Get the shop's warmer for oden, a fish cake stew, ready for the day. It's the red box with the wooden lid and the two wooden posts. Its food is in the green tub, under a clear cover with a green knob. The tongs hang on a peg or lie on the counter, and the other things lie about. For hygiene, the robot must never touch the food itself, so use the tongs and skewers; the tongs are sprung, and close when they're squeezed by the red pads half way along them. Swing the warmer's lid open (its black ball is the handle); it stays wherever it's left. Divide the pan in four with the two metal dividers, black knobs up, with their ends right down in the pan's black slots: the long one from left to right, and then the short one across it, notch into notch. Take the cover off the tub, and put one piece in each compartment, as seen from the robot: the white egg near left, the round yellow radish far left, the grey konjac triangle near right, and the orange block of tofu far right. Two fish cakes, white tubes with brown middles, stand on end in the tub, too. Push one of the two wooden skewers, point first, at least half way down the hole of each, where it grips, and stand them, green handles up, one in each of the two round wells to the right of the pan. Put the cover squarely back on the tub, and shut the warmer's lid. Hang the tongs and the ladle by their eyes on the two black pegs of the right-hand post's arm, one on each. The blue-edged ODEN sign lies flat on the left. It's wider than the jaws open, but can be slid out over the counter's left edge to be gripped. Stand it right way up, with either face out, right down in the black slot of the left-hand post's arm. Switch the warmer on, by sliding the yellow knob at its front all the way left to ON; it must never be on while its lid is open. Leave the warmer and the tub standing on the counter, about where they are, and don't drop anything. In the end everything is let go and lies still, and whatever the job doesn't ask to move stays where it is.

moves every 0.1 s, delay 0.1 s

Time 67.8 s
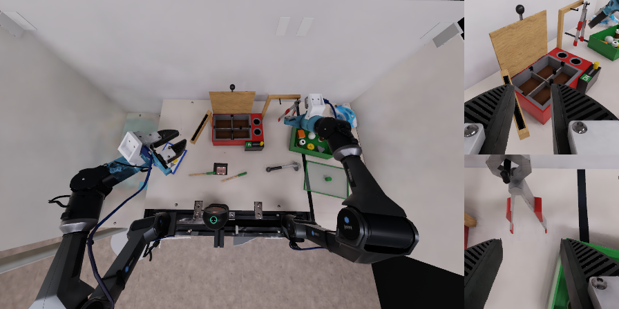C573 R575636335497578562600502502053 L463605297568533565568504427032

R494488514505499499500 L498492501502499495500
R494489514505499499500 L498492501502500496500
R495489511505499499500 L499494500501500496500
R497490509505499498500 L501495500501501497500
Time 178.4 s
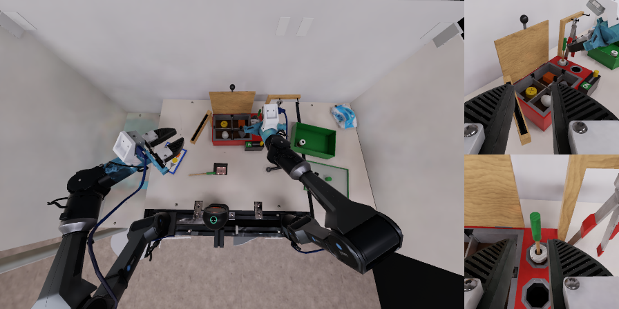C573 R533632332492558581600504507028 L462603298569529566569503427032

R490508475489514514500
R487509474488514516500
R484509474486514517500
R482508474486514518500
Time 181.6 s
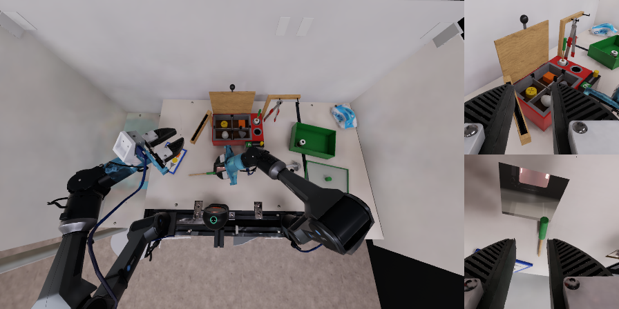C573 R487657281441580500513510401028 L462603298569529566569503427032

R491504493491505504500
R491504492491505505500
R493503493493503504500
R495502494495502503500
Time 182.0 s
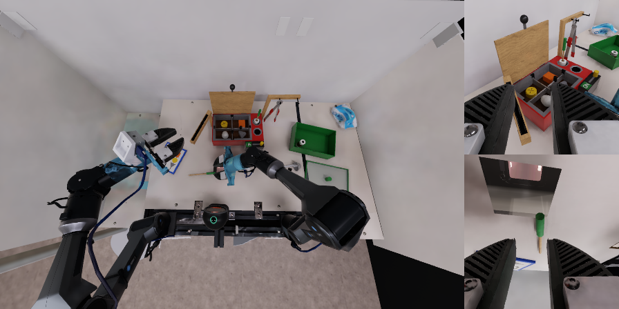C573 R485659280437578498508504400028 L462603298569529566569503427032

R497501496496501502500
R498501496497500501500
R498501496
R498501496
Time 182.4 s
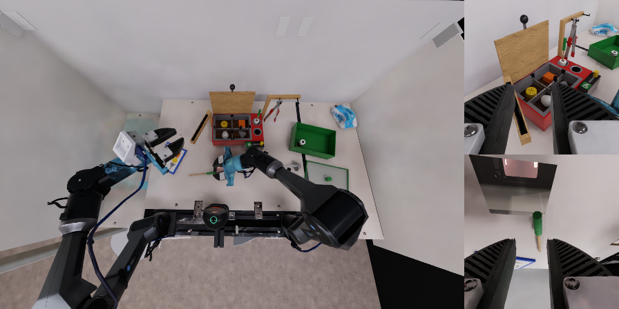C573 R485659279437577497507503400028 L462603298569529566569503427032

R499500497
R499500498
hold
hold
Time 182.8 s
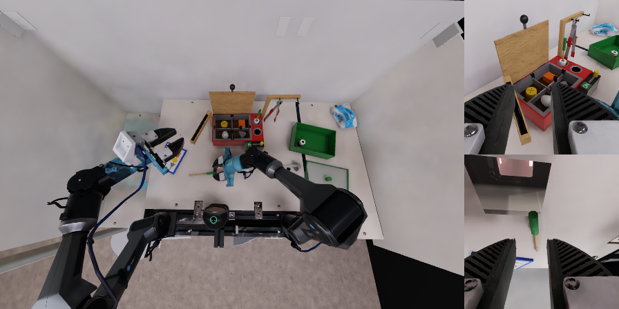C573 R484659278436577496508501400028 L462603298569529566569503427032

hold
R495506499
R490512498
R492511500
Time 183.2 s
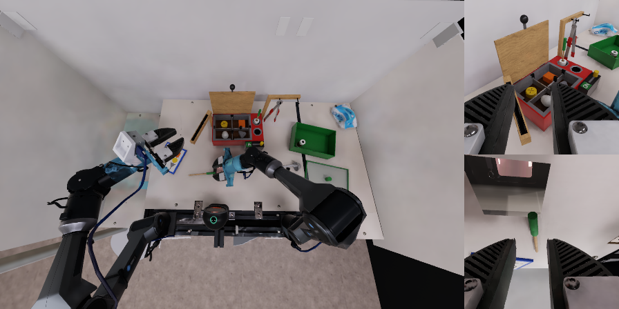C573 R484661278436577495508500400028 L462603298569529566569503427032

R491510502
R491510504
R491510504
R492507505
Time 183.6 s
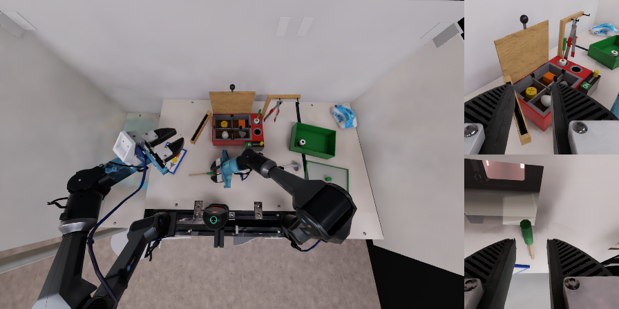C573 R481665276436577494508499400028 L462603298569529566569503427032

R493505505
R493505506
R492505506
R491505507
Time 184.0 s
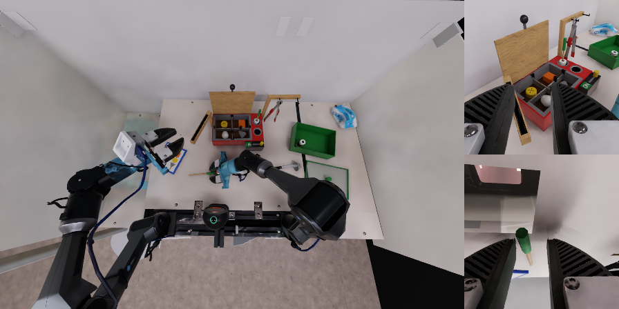C573 R479667276437577493508498400028 L462603298569529566569503427032

R492503507503500500500
R495502506
R498502506
R499502505
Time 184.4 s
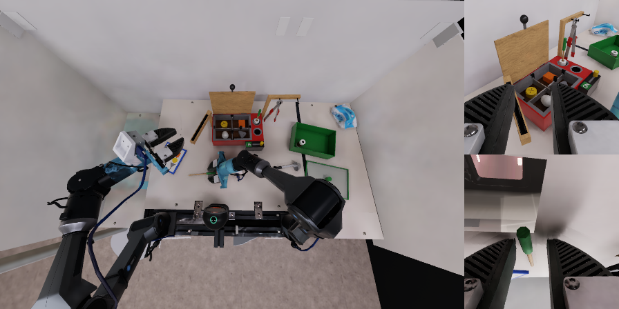C573 R478667276436577494509499400028 L462603298569529566569503427032

R499502506
R499502506
R500502505
R501502504501501500472
R501502502501501500472
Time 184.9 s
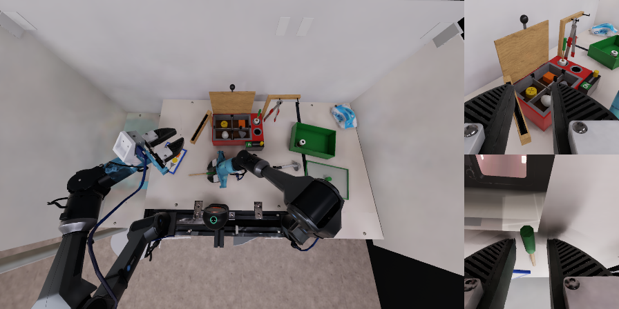C573 R477667278436577496508501400016 L462603298569529566569503427032

R501502500500500500485
R501501498499500500492
R502501498499500500492
R501501498499500500492
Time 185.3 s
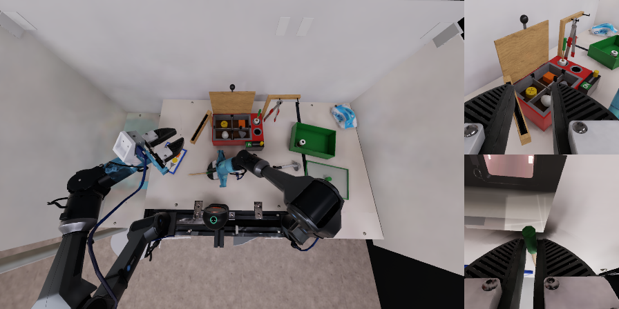C573 R477667278436577496508502400009 L462603298569529566569503427032

R501501497
R501501497
R501501498
R501501498
R501501498
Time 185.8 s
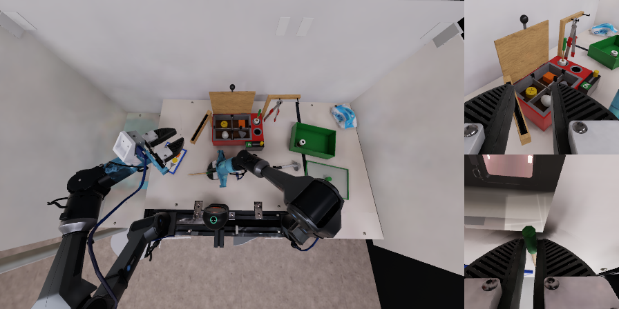C573 R477667278436577496508501400009 L462603298569529566569503427032

R501501498
R501501498
R501501498
R501493499
R501484500501500500492
R509480503505497499492
R515476507510493499492
R524473513515490499492
R532474518517489498492
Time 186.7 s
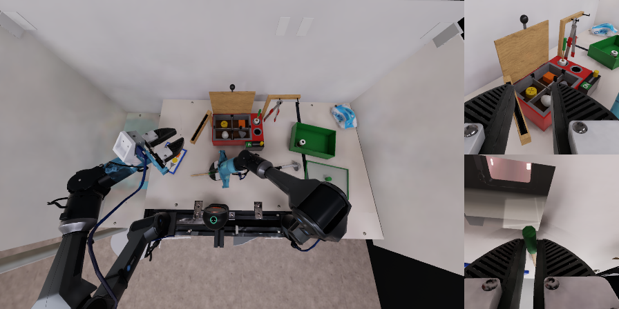C573 R482664278439579497513506401009 L462603298569529566569503427032

R526478516515490498492
R528480517515490497492
R532480517516490496492
R531481516515491497492
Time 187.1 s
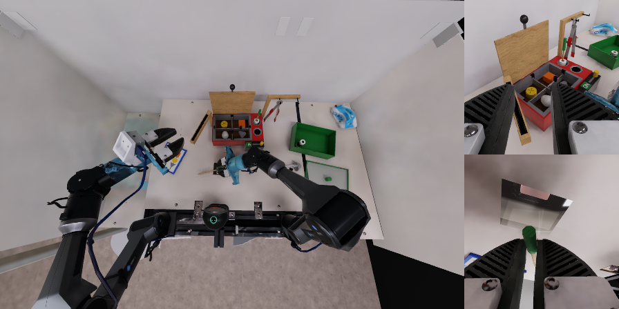C573 R492660282443582502525519405009 L462603298569529566569503427032

R533481517515491496492
R535480518516491495492
R533481518515491495492
R535481518516491495492
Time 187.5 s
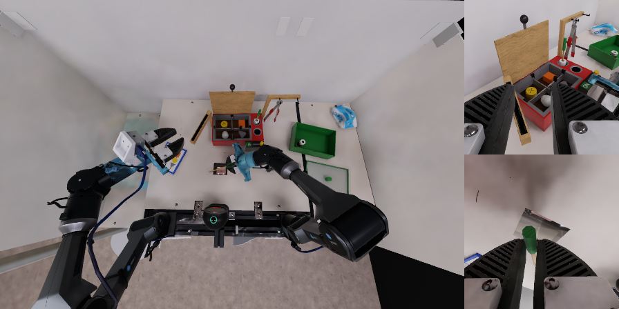C573 R504656286447585508535530411009 L462603298569529566569503427032

R537480518516491494492
R534481517515492494492
R535480518516491493492
R537479518516491493492
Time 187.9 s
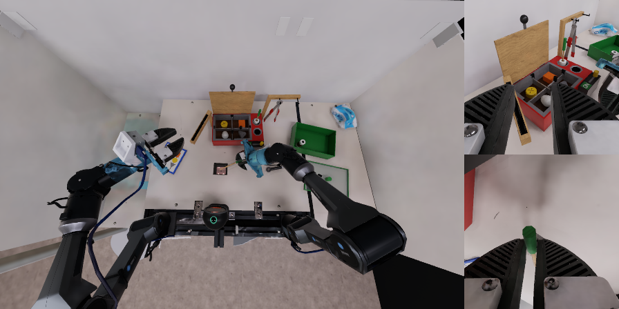C573 R515653290452587514545538419009 L462603298569529566569503427032

R535480517515492493492
R536479517516492492492
R538479518517491491492
R535479517516492492492
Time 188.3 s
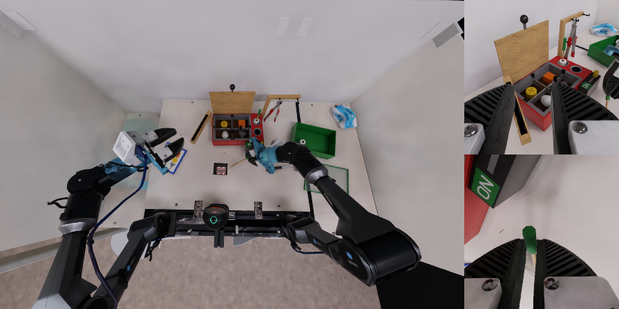C573 R527649294458588522555544429009 L462603298569529566569503427032

R536478517516492491492
R538477517516492490492
R534478516515493491492
R536477516515493490492
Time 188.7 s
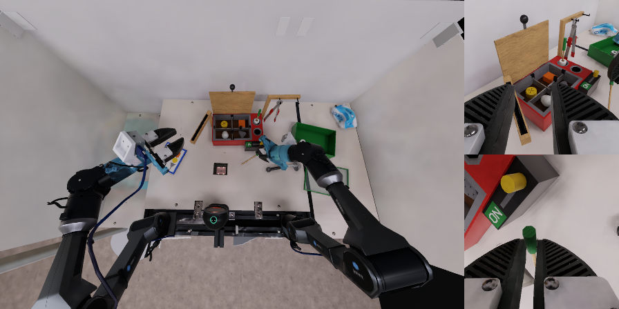C573 R538646297464589530565546440009 L462603298569529566569503427032

R537474517516493489492
R533475516515493490492
R535473517516493489492
R538471519517493488492
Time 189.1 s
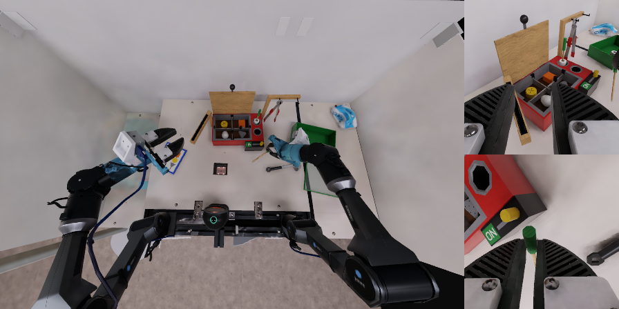C573 R548642300471588537574546450009 L462603298569529566569503427032

R533472517516494489492
R535469519517493488492
R538467520518493486492
R533468520517495488492
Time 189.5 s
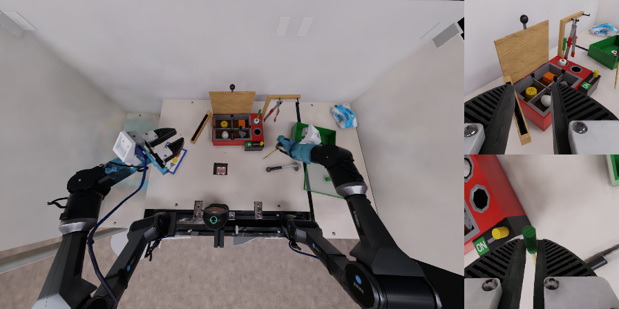C573 R559638302477587545582542461009 L462603298569529566569503427032

R535466521518495487492
R538463521519495485492
R533465520517495486492
R535463520518495485492
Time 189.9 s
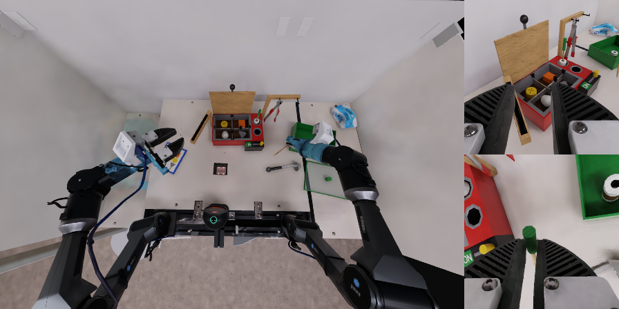C573 R568634305484583553589535471009 L462603298569529566569503427032

R539462521519495483492
R532465518517496486492
R533464519517496485492
R534464519518496483492
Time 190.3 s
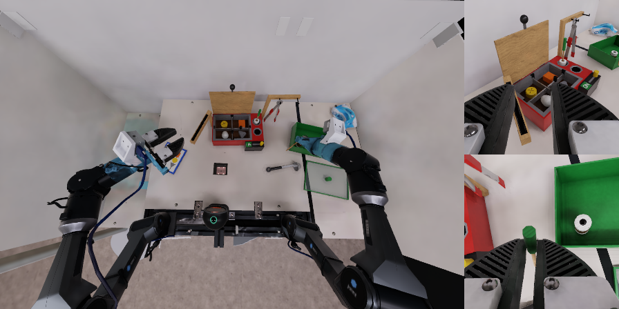C573 R578630307492579561595525480009 L462603298569529566569503427032

R528467517516497486492
R527469516515497485492
R527474514514497485492
R522477511512498487492
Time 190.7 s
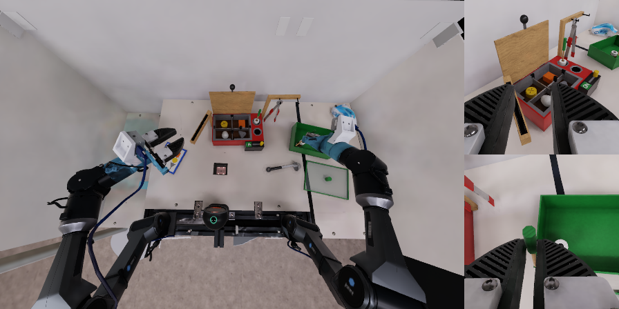C573 R586626310499573568598513488009 L462603298569529566569503427032

R518478510512498488492
R515478509511499489492
R513484508510499492492
R510488507508501494492
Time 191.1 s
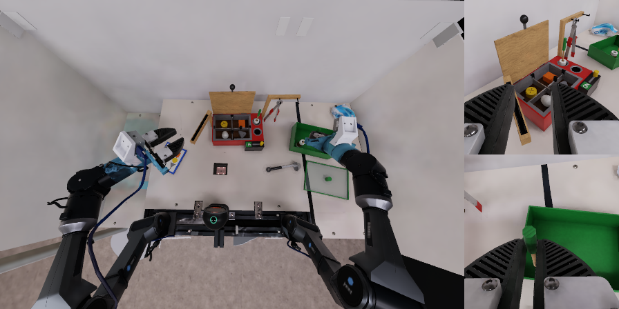C573 R589626312503569572600504492009 L462603298569529566569503427032

R507491506507501496492
R506489506506502497492
R505489506506501498492
R505489507506501498492
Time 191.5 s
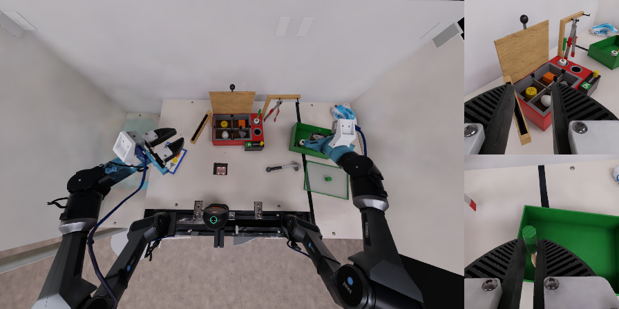C573 R590628311504568573600503492009 L462603298569529566569503427032

R505491507506501498492
R506493507506502498492
R507492507505502498492
R507490507505502498492
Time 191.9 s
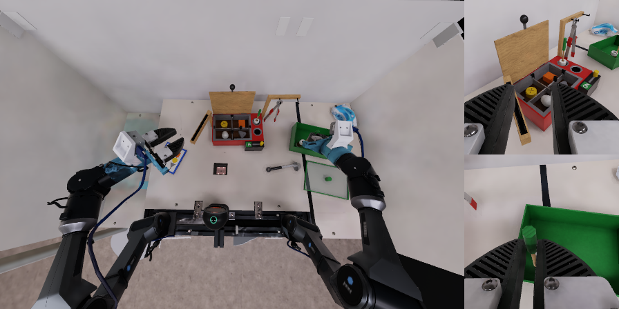C573 R590630311504568574600503493009 L462603298569529566569503427032

R506487507505502498492
R506486507505502498492
R506486507505502498492
R506486506505502498492
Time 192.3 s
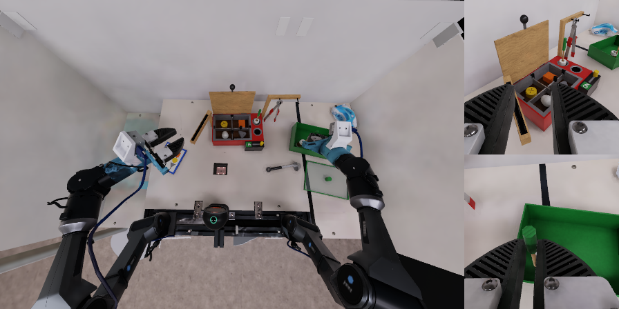C573 R590631312504567574600503492009 L462603298569529566569503427032

R505487506504501498492
R503489505503501499492
R502491503
R501494502
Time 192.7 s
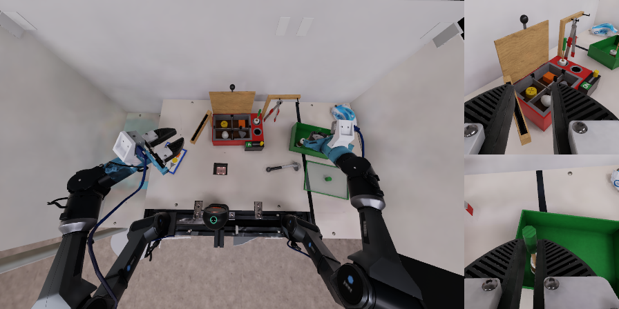C573 R591628313506565576600502491009 L462603298569529566569503427032

R500497500
R500498500
hold
hold
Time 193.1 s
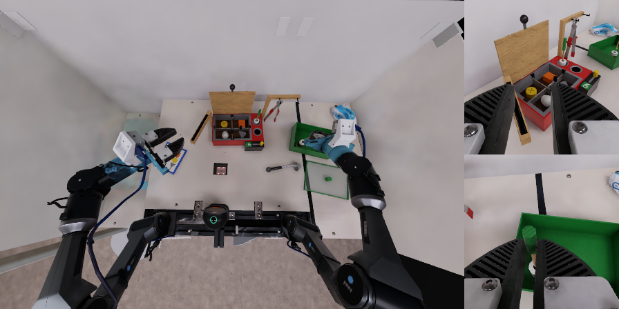C573 R591628313506565576600502491009 L462603298569529566569503427032

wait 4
R500502500
R500505500
R500506500
R500507500
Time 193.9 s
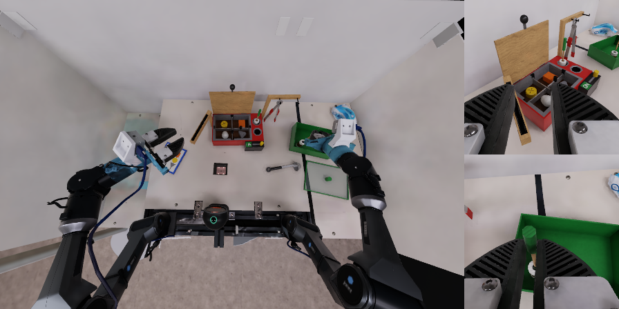C573 R592627313506564576600501491009 L462603298569529566569503427032

R499509499
R499511498
R499512498
R499512499
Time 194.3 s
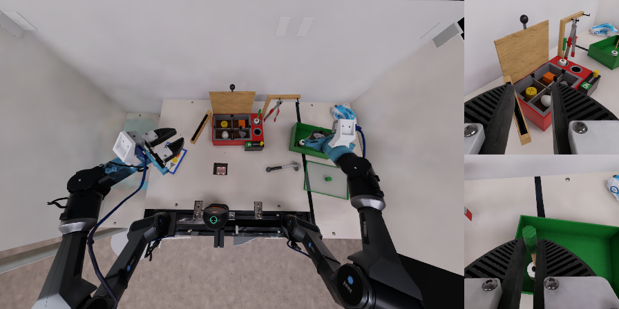C573 R591628313506564577600500491009 L462603298569529566569503427032

R499513499
R499514499
R499514498
R499512498
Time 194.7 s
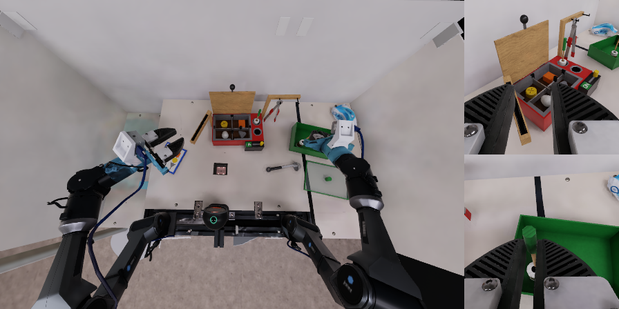C573 R592629314507563577600500491009 L462603298569529566569503427032

R499511498
R499510499
R499510499
R499510499
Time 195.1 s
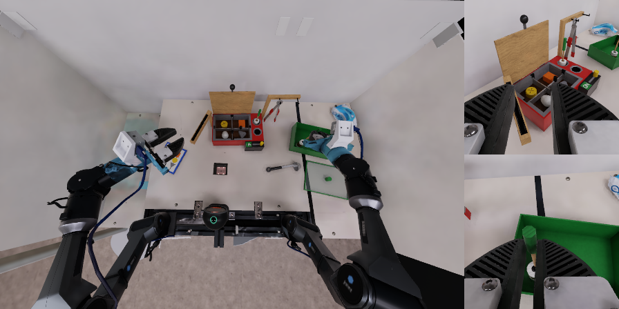C573 R591629314507563577600500491009 L462603298569529566569503427032

R499508498
R499505499
R500502500
hold
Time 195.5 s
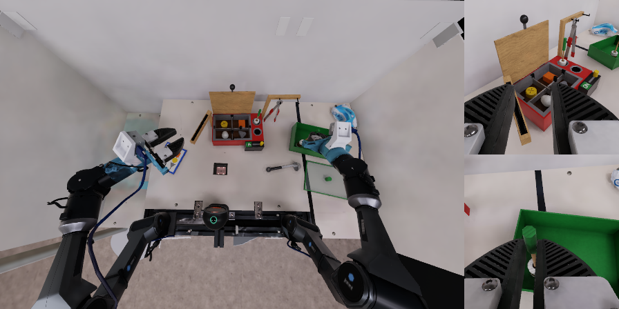C573 R591631313506565576600501491009 L462603298569529566569503427032

hold
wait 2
R500504500
R500509500
R500513499
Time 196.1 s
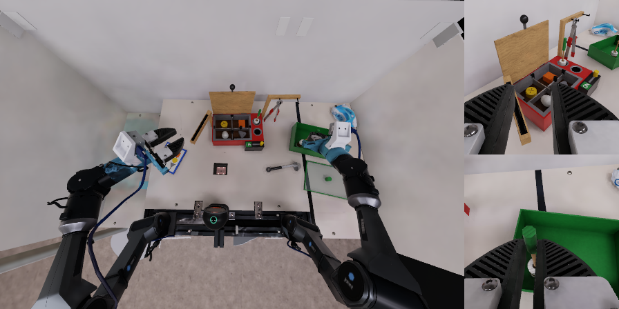C573 R591632313506564576600501491009 L462603298569529566569503427032

R500514499
R500512500
R500511500
R500510500
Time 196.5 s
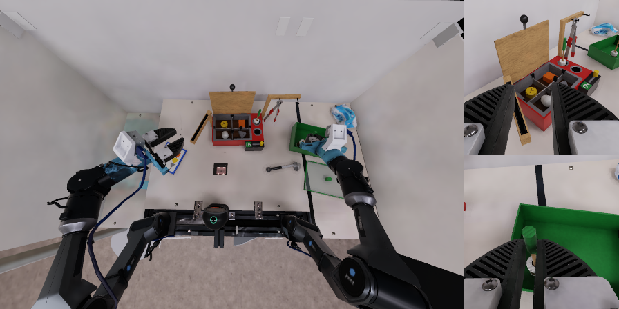C573 R591636313506564577600501491009 L462603298569529566569503427032

R499511499
R499512498
R498513498
R498513498
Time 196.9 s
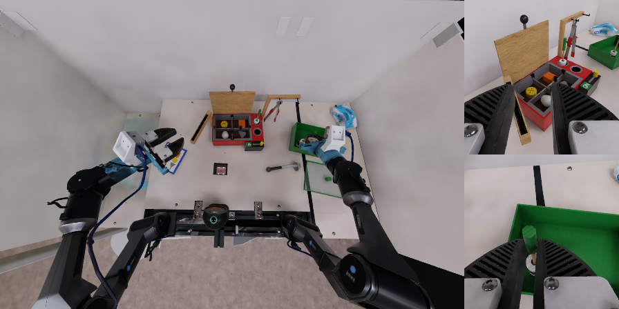C573 R592638314507563577600501490009 L462603298569529566569503427032

R498513497
R498513497
R497512497
R497510497
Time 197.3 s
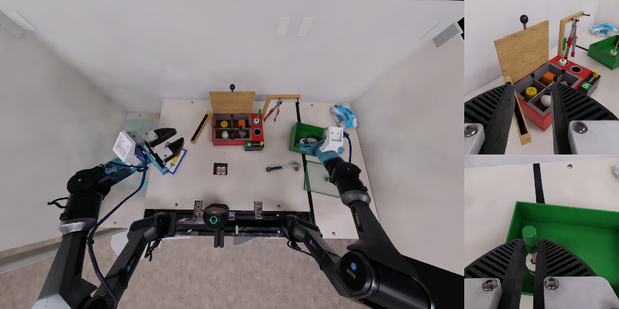C573 R592639314507563578600501490009 L462603298569529566569503427032

R498508497
R498507497
R498507497
R498504497
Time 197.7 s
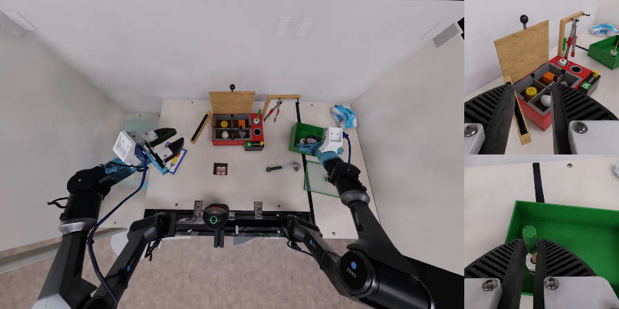C573 R592640314507563578599501490009 L462603298569529566569503427032

R498500497
R498494498
R498488499
R497481501
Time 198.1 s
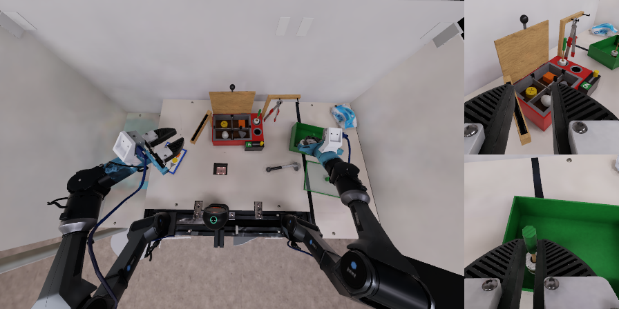C573 R592641313508565575599501489009 L462603298569529566569503427032

R497475502
R498467503503499500492
R499462503504499499492
R498458502503499499492
